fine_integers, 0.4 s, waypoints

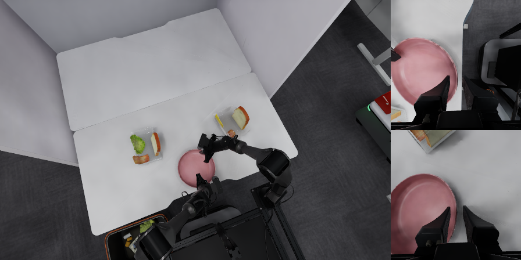R 334 -80 40, 21 49 -85, 78 -60 -16, 27. L 148 -22 54, 19 -19 -96, -98 -1 -19, 27. Camera 142 34 1103, 28 -11 -95, -35 -94 0
33437,-8007,4045,-24529,-11371,-5793,2714,14767,-2232,5373,-21845,22112,-4233,2747

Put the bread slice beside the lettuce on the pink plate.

33291,-10073,8715,-25115,-10597,-5774,3616,17850,339,10408,-24113,19013,-4948,5168
